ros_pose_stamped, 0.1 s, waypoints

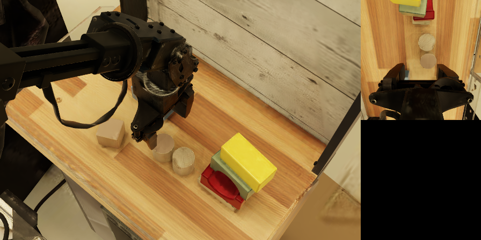R 276 11 56, -3 0 -100, -100 2 3, 51. Camera 66 -189 615, 36 30 -89, 64 -77 0
pose: {position: {x: 0.2761, y: 0.0110, z: 0.0564}, orientation: {x: 0.701, y: -0.713, z: -0.011, w: 0.010}}
gripper: {position: 0.0509}

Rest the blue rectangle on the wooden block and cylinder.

pose: {position: {x: 0.3065, y: 0.0508, z: 0.0648}, orientation: {x: 0.710, y: -0.704, z: -0.004, w: 0.009}}
gripper: {position: 0.0516}
